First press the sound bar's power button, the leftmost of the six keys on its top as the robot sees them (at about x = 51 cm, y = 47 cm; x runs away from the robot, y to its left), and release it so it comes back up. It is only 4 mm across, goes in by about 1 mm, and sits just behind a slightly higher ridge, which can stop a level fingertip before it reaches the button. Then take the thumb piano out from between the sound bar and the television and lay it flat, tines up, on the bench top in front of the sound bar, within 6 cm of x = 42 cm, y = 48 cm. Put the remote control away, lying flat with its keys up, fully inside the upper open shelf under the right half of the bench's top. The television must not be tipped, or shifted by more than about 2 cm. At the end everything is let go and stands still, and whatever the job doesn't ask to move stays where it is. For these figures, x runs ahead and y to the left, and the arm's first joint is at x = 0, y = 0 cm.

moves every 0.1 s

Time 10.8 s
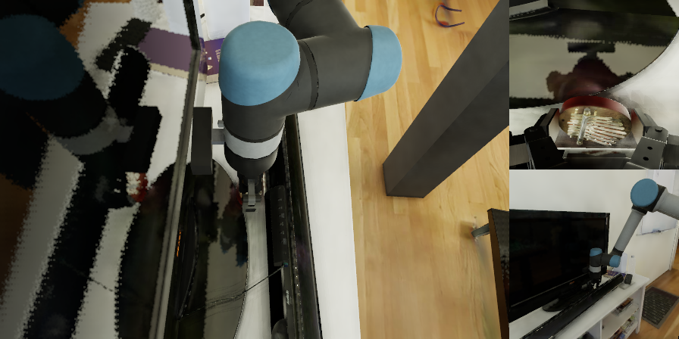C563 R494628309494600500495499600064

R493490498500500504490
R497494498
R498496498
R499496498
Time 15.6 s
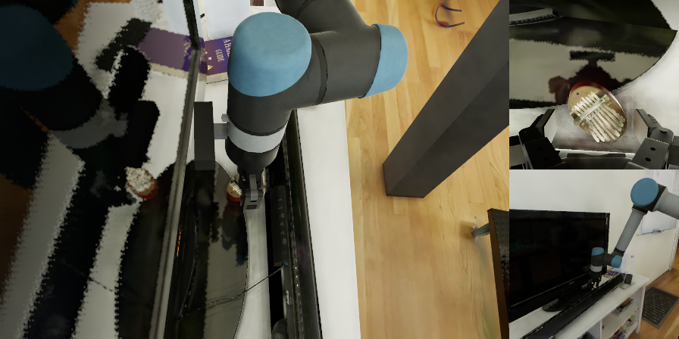C563 R493627310488599499491500600070

R498503501
R498503501
R498503502
R498502502
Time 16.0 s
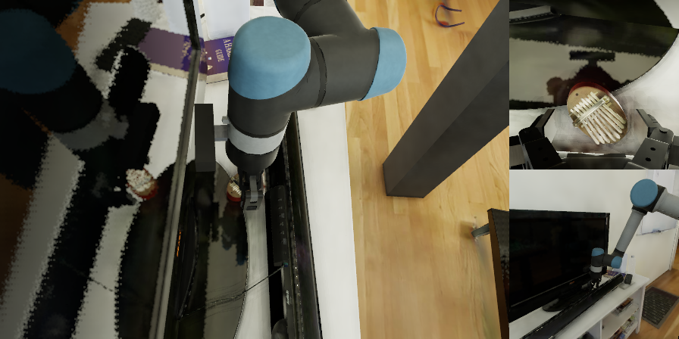C563 R493628310488599499491500600070

R498502501
R498503501
R498503501500499501500
R498503501
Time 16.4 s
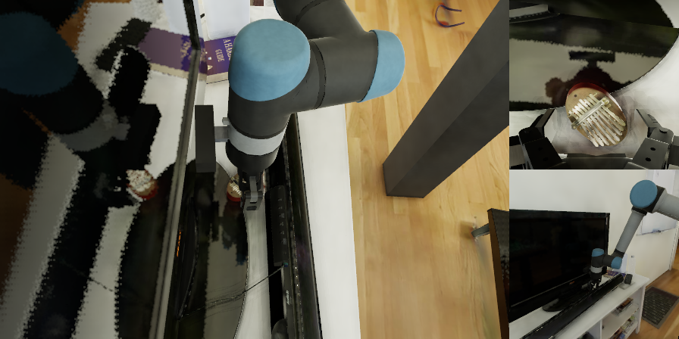C563 R493628310488599499490500600070

R498503501
R499503501
hold
hold
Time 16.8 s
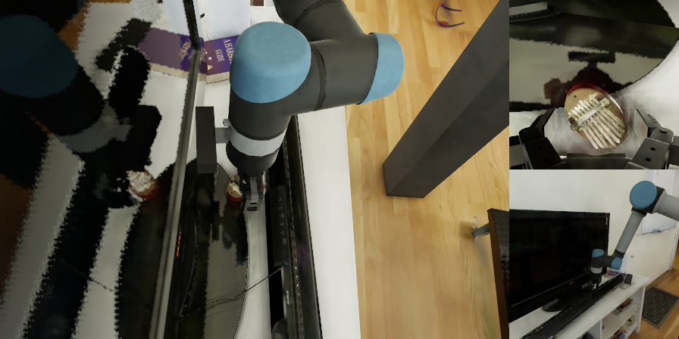C563 R493629310488599499490500599070

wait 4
R496500506499500502500
R488500519499500508500
R482500530499500513500
R485500529499500512500
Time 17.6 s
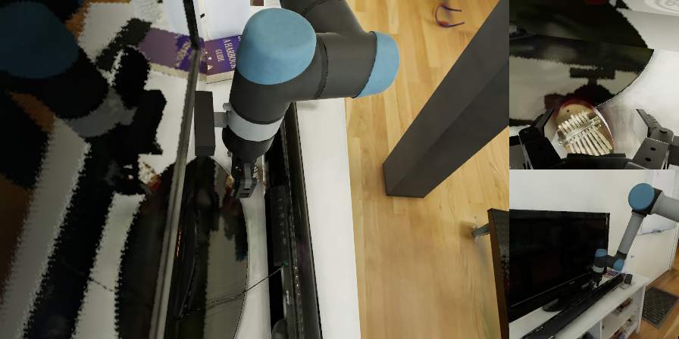C563 R487629317477597498490500599070

R494500516499500506500
R501501505
R503501500
R502501500
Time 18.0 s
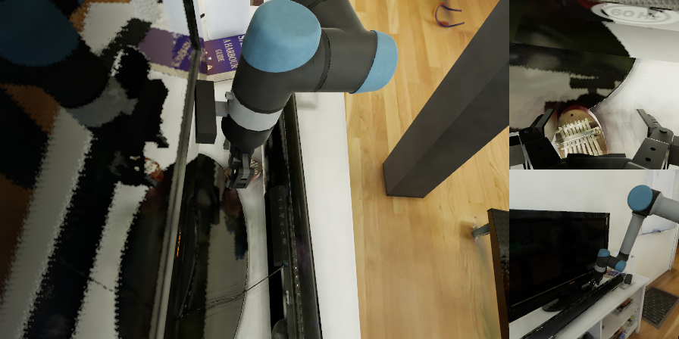C563 R486629319474596497490500599070

R502501500
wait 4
R506502498499498496500
R517505493496495489500
R520505491495494486500
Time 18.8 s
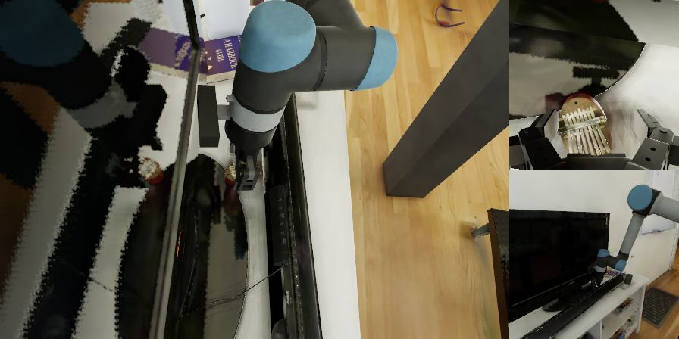C563 R489630319479598495488502599070

R512501494497496491500
R501497498
R496496500
R496496499
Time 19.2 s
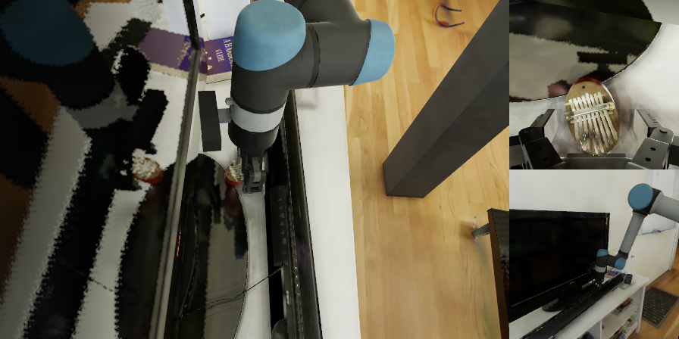C563 R493632317488599492485506599070

R496496499
R496496499
R497497499
R498498500
hold
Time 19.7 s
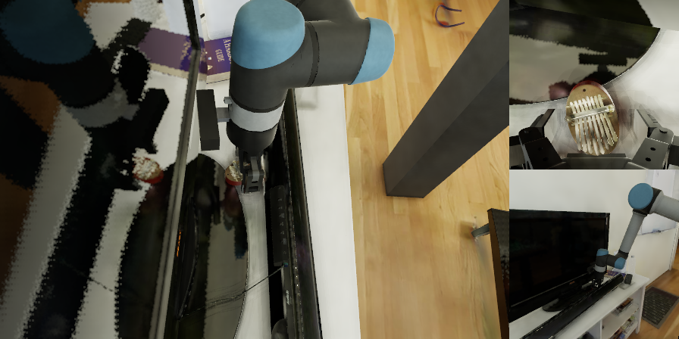C563 R492631317487599492485506599070

hold
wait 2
R500499500500500500460
R500499500500500500460
R500498500500500500460
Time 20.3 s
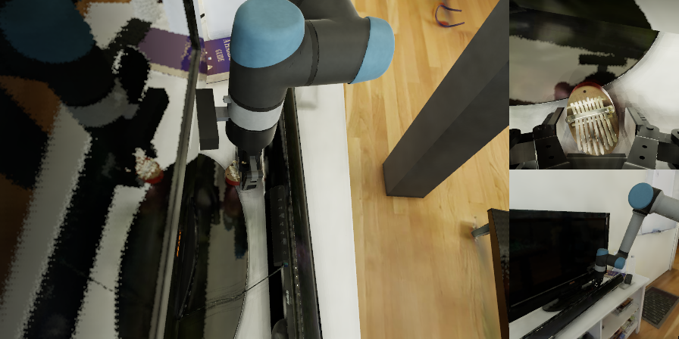C563 R492630317487599492484506599048

R501499500500500500468
R501499500500500500480
R502500500500500500480
R499495500500500502480
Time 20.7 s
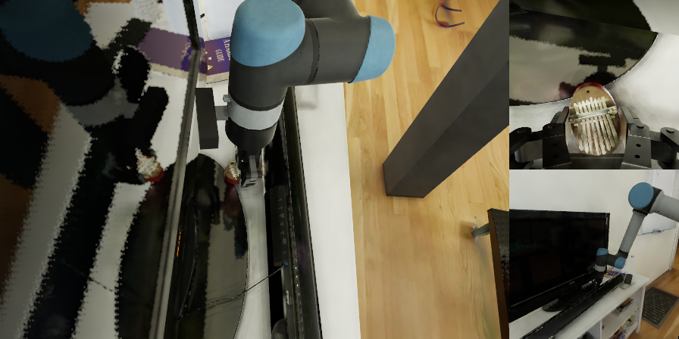C563 R492630317487599492484506599042

R496489500500500505490
R494488500500500505490
R497493500
hold
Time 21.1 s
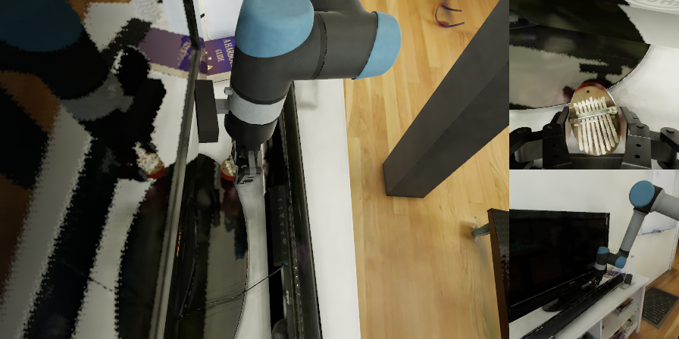C563 R490626317482598492484505599042

hold
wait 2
R499477499
R499435499500500501490
R501417500
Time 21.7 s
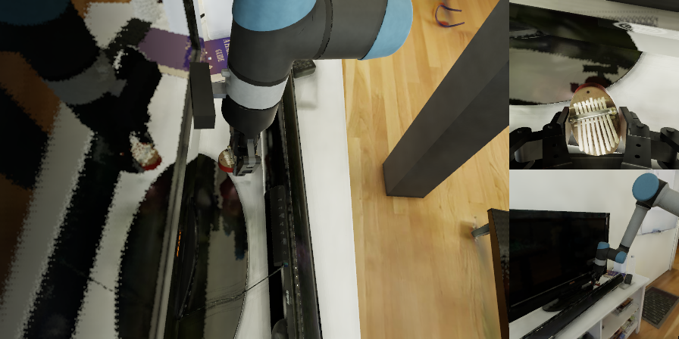C563 R490613317482598492484505599042

R502445500
R501483500
hold
R500502500
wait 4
R525504480500500498490
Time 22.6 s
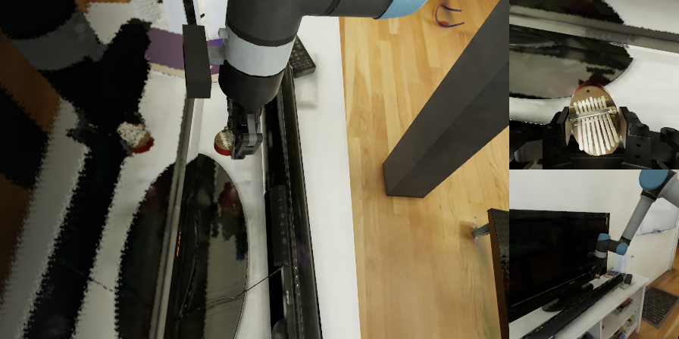C563 R491604317481598492484505599042

R582509443501499491490
R636511418504498485490
R603506443503498488490
R572502467503498493490
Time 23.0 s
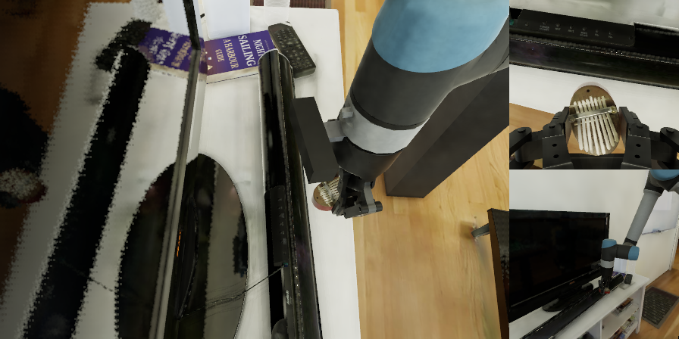C563 R526608296495600496483504598042

R526500490
R521500491
hold
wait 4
R496512493500501500490
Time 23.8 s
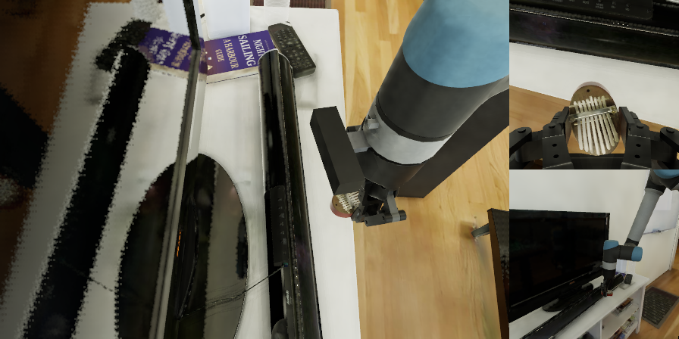C563 R533608294497600496482503598042

R490544476501502499490
R488574462501503499490
R492573464501503498490
R498541482
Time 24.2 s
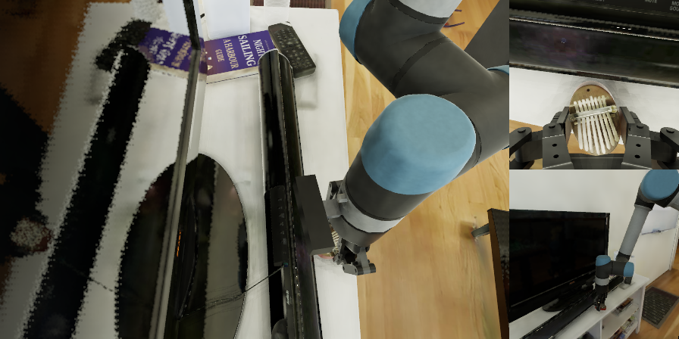C563 R529629283498600497485502599042

R500513495
R502502500
hold
R501502500
R501502500
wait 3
R500500500500500500538
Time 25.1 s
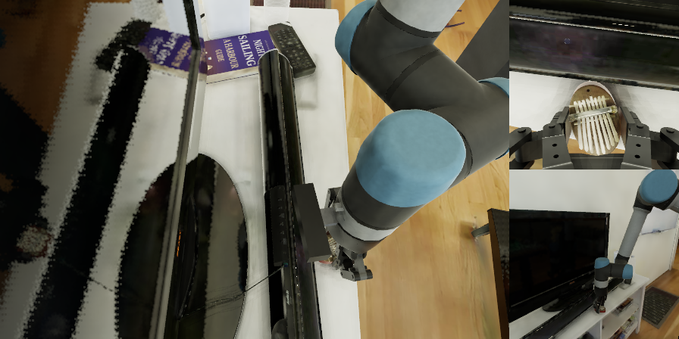C563 R530631282498600497486502599042

R500500500500500500538
R501494500500500500538
R501488500500500500529
R501483500500500500517
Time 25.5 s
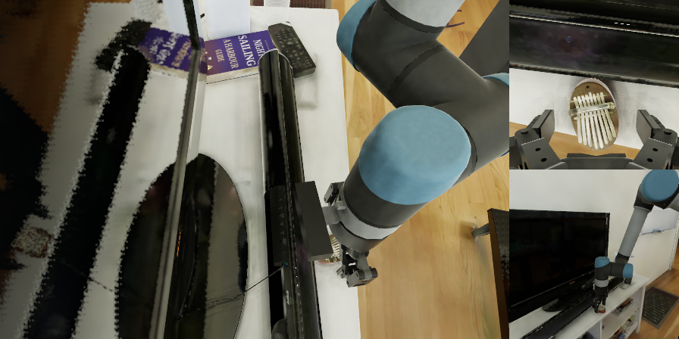C563 R530630282499600498486502599074

R501482500500500501506
R501481500
R501481500
R501485499
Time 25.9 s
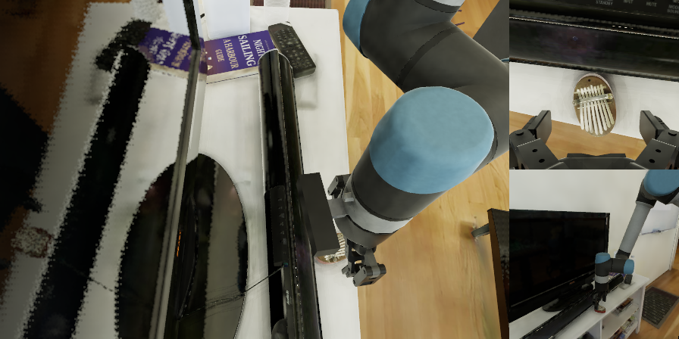C563 R530623282498600498486502599080

R501491500
R500495500
R500497500
R499497500
R499497500
R499497500
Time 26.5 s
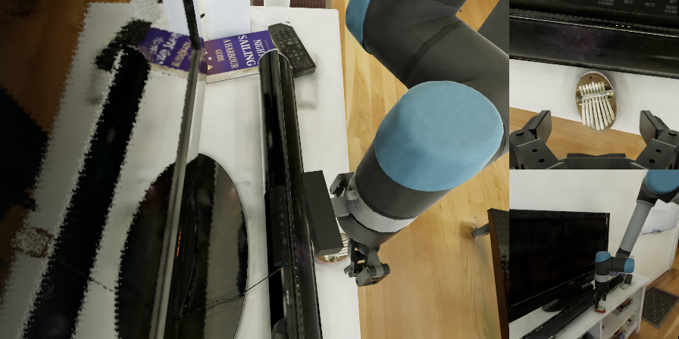C563 R531622282498600498486502599080

R499498500
hold
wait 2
R498498507500502499500
R492492526500507499500
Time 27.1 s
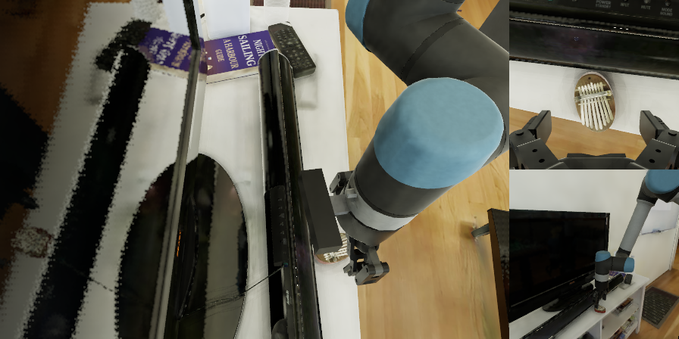C563 R530621283498600498487502599080

R485484553500515499500
R481477579500522499500
R483471600500528498500
R491466615499533497500
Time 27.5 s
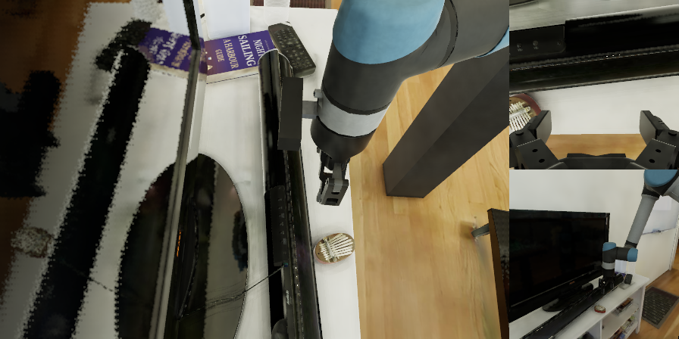C563 R524613312500600498515502599080

R503463622499537497500
R516463622499539498500
R529465616499539498500
R540467605499538498500
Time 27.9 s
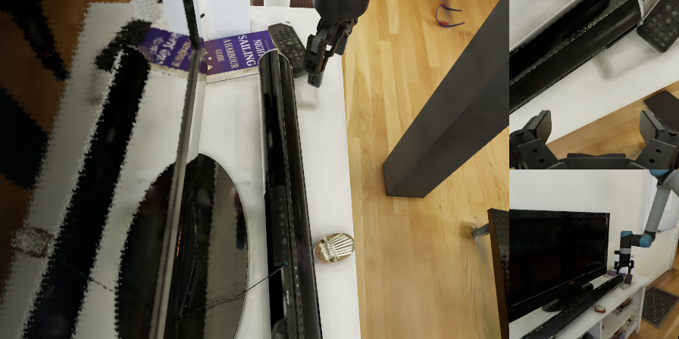C563 R530600356502600497559501581080

R547470589499536498500
R549474571499532498500
R545479554499527499500
R536485537499521499500
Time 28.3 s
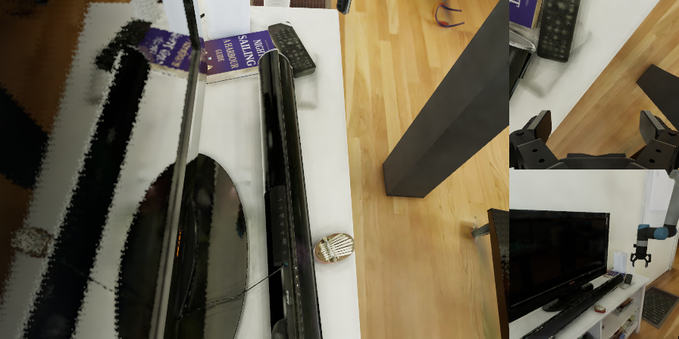C563 R545591380503600495584500555080

R522491521499513500500
R510497509499506500500
R502499502
hold
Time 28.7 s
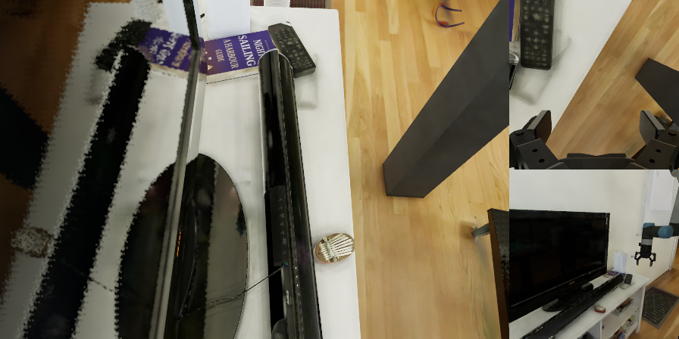C563 R550589385503600494589500545080

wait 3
R492507501500501500500
R474523504498504499500
R452546507496508499500
R439567507495511498500
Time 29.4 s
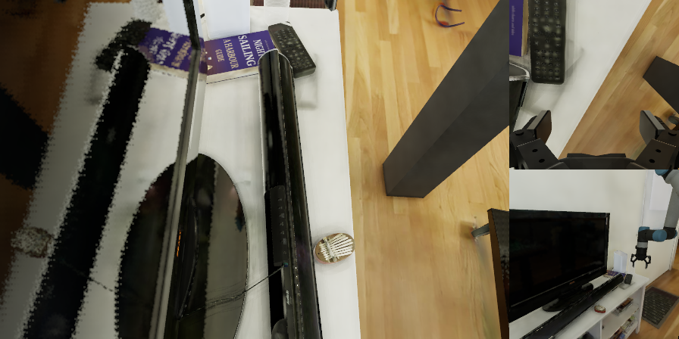C563 R539599387503600491592501539080

R441579504495512498500
R452576501496510498500
R469556499497507498500
R486527498498503499500
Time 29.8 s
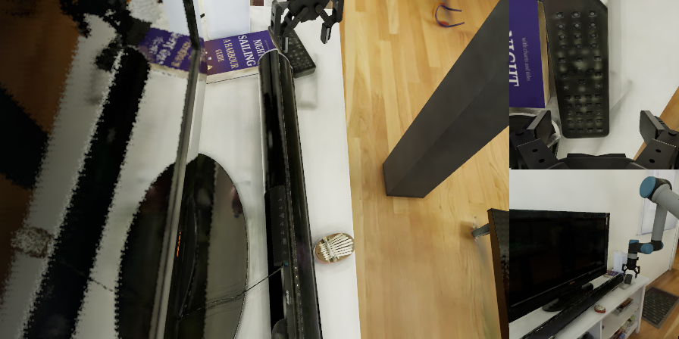C563 R524622387504599486596500529080

R496508499
hold
hold
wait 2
R501506498499498500500
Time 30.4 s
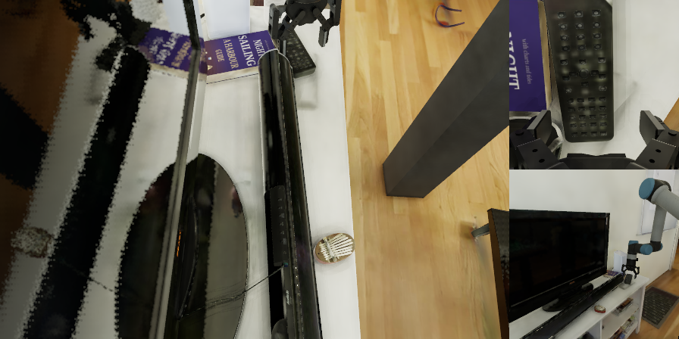C563 R524624387504599485596500528080

R503516494496495499500
R503520493495494498500
R502514495496497499500
R501505499
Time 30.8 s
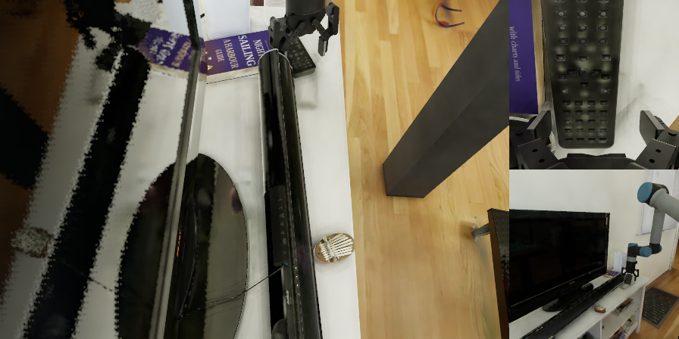C563 R524629385506598481594500533080

hold
hold
hold
hold
R500500500500500500460
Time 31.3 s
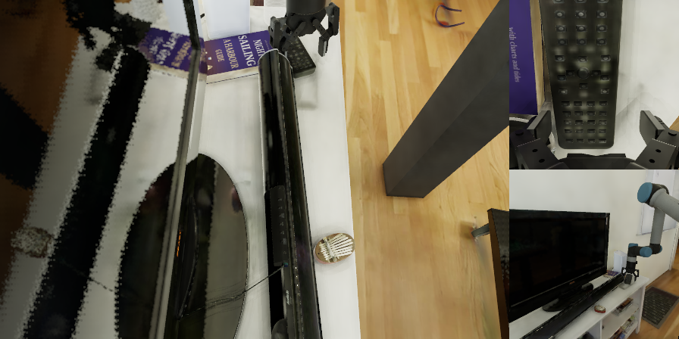C563 R524629385506598480595500532079

R500500500500500500460
R500500500500500500460
R500500500500500500471
R501498500500500500481
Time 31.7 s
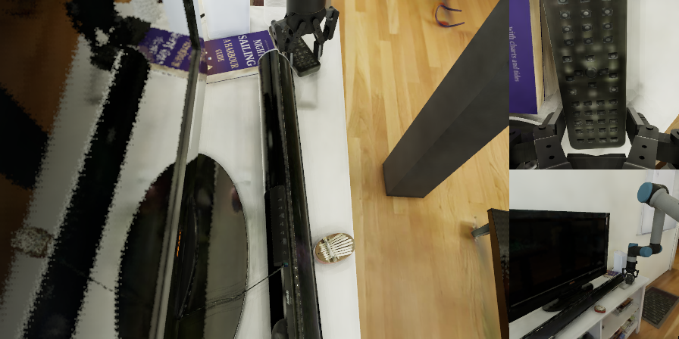C563 R525629385506598480595500532053

R500498500500500500481
R500498500500500500481
hold
R499499500
R499499500
R499499501
R499499500
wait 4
R513500501500495500490
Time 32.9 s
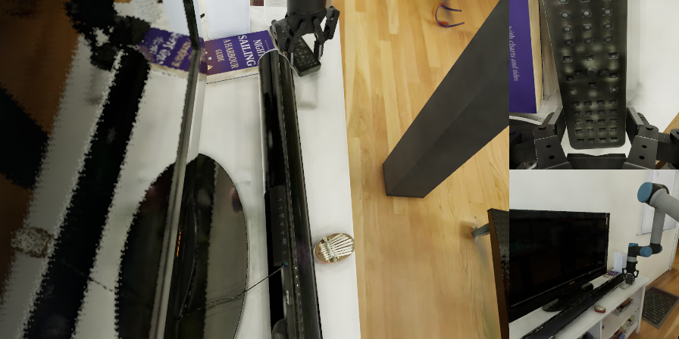C563 R525629385506598480594500533053

R538501503500488500490
R548501503500485500490
R532500502500490500490
R510500501500497500490
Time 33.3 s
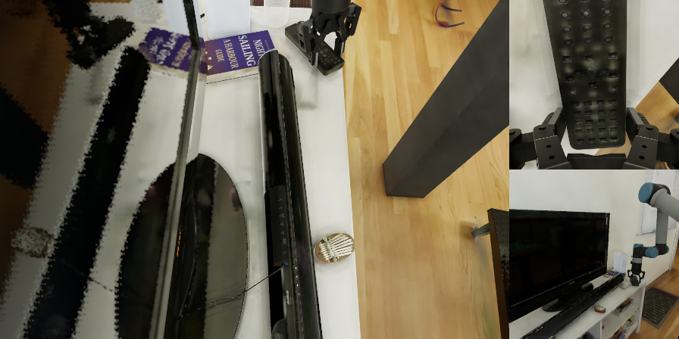C563 R537629386509598481589501546053

hold
hold
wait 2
R501500500500500499526
R501500500500500499526
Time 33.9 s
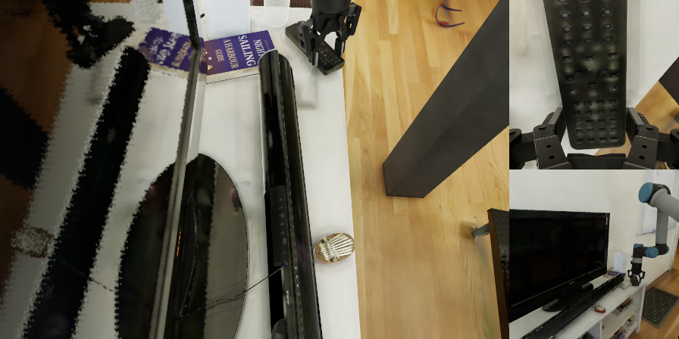C563 R537629386509598481589500545053

R501500500500500500526
R500500500501500500519
R500500500500500500507
hold
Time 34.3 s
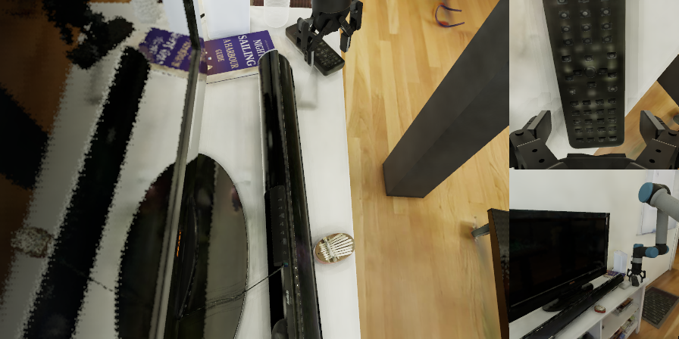C563 R537629386509598482589500545080

hold
hold
hold
R500501501502499501500
R499503503507498502500
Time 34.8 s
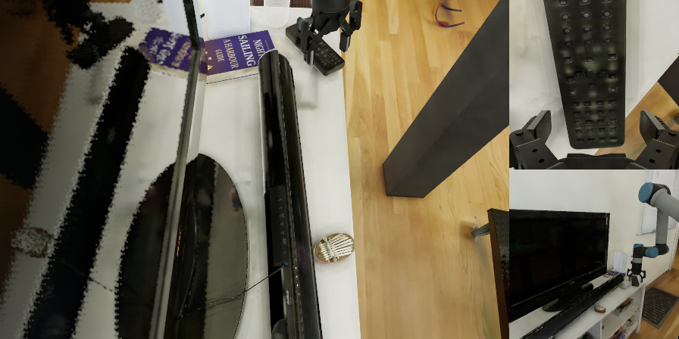C563 R537629387509598483589500546080

R499504505513497505500
R499504507518497507500
R500501508521497510500
R499496509523498511500
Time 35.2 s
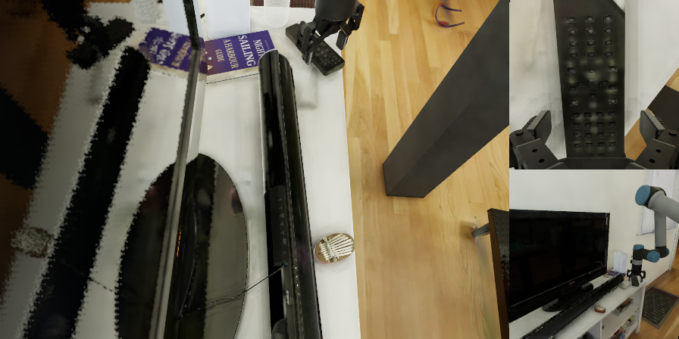C563 R536629390498600506587499549080

R500491508522499512500
R500487506519500512500
R502488504515500510500
R502491502509501506500
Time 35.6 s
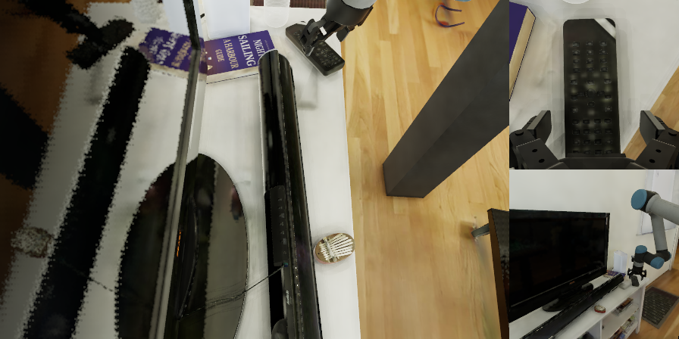C563 R535625392484595526587501549080

R503497500504500502500
R502500499
R502501499
R502501499
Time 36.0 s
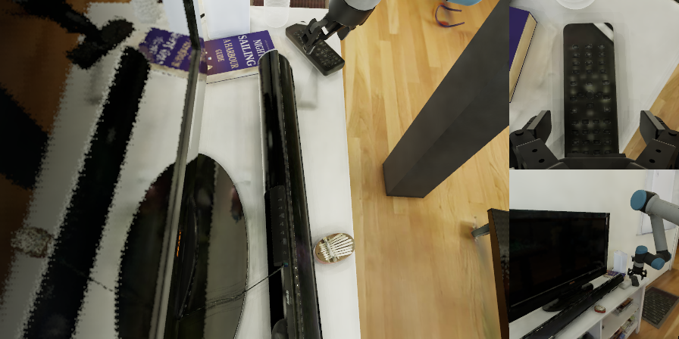C563 R535624392482594530587501549080

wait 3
R498503502503500501500
R490508507512498505500
R483513512523497510500
R483513512531496515500
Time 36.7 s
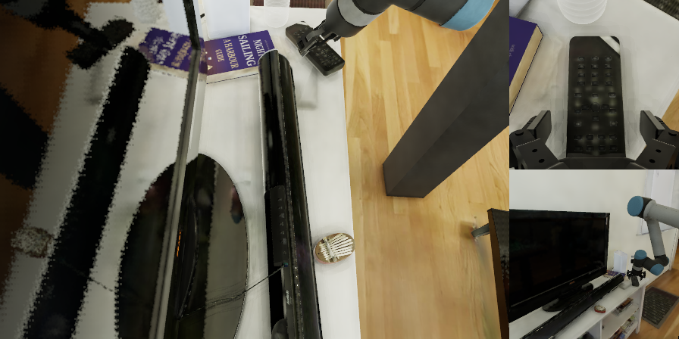C563 R532627395474585545586499551080

R491510508531498517500
R500505503527499517500
R505503500518500512500
R503501499508500506500
